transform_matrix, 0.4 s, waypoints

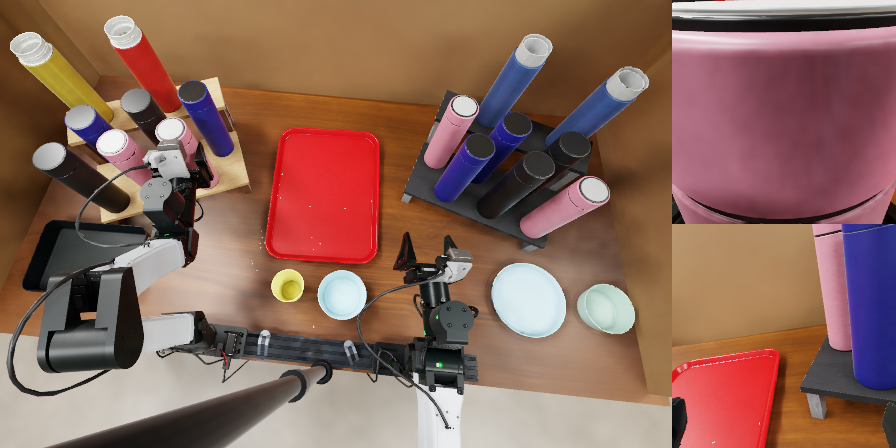R 245 -229 201, 99 11 -5, 10 -97 -23, 93. L 398 325 213, 97 22 -8, 22 -98 0, 64. Camera 16 -48 866, 34 2 -94, 10 -99 2
right matrix: 0.073 0.101 0.992 0.245 -0.228 -0.967 0.115 -0.229 0.971 -0.235 -0.047 0.201; gripper: 0.093
left matrix: 0.080 0.219 0.972 0.398 0.022 -0.976 0.218 0.325 0.997 0.004 -0.083 0.213; gripper: 0.064

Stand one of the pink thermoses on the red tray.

right matrix: 0.072 0.101 0.992 0.245 -0.228 -0.967 0.115 -0.229 0.971 -0.235 -0.047 0.201
left matrix: 0.077 0.186 0.979 0.403 0.017 -0.983 0.185 0.299 0.997 0.002 -0.079 0.247; gripper: 0.023
